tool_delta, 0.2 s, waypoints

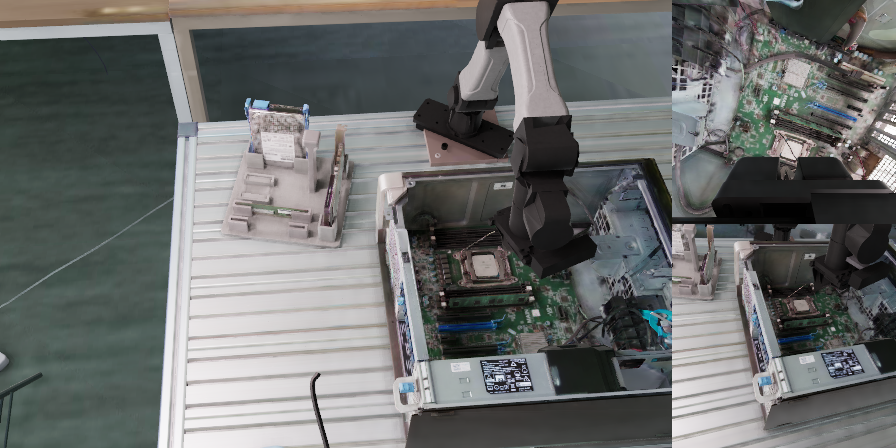R 278 1003 702, 7 99 -9, -91 3 -41, 0. Camera 1119, 0 80 59, 100 0 0

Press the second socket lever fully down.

R518507493497509498500
